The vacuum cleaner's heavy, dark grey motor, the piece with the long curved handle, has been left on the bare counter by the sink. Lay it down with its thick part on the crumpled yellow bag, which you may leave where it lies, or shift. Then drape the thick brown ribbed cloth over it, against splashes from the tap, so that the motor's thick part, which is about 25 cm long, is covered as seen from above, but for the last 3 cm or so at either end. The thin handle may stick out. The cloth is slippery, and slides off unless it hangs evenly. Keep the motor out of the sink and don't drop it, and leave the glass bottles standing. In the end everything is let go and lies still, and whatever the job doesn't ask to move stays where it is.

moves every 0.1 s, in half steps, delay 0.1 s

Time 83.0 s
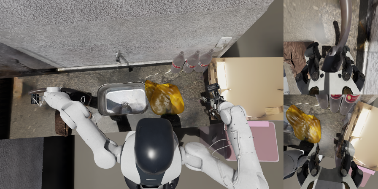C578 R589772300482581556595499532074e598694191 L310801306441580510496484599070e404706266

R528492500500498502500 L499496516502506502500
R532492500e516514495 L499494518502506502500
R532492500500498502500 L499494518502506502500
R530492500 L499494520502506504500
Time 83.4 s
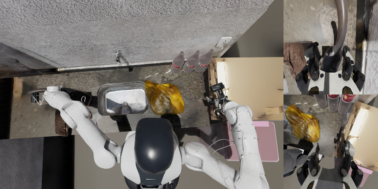C578 R594771300480581555594501533074e600696191 L310801309441580513499484599070e404706266

R532492500502498502500 L499496518
R530492498 L499496518500504502500
R526494498 L497494516500504502500
R522494501500498500500 L499496512502504502500
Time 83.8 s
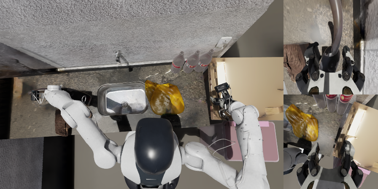C578 R600769300478580556594502535074e602698190 L310800312440579515502483598070e404707267

R522496501 L499496512
R522496501 L499496512500504502500
R520498499498498502500 L499496512
R518498499 L501498510502504502500
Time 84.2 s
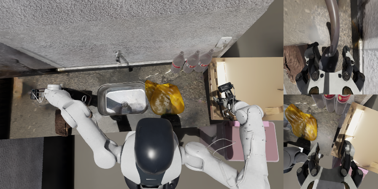C578 R603768300477580555593502536074e603699190 L310800314440578517504482598070e404707267

R518498499 L501496510
R514498499 L498496508
R512498499 L498496508500502502500
R512498499500498500500 L498496508
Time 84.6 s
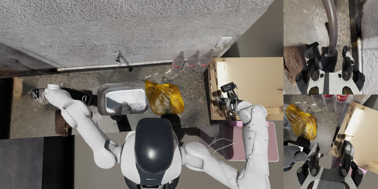C578 R606767299476580555593503536074e604699191 L310799315440578518506482598070e404708267

R510500499 L500498506
R512500499 L500498508500504502500
R510500499 L500498508
R512498499 L498496506
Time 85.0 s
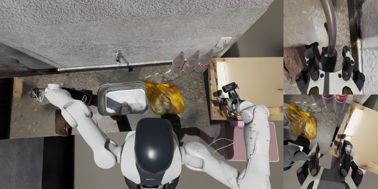C578 R608767299475580555593503537074e604700191 L310799316439577519508482598070e404708268

R510498499500498502500 L498496506
R510500499 L498496508
R512500499 L500498506502502502500
R510498499 L500498506
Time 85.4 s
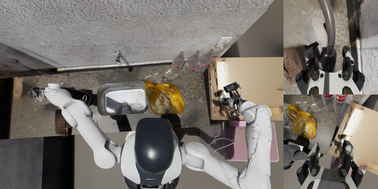C578 R610767299474580555592504538074e605700191 L309799317439577520508482598070e404708268

R510498499 L500498504
R510500499 L500496508
R508500500 L500496506
R504502500 L500498504
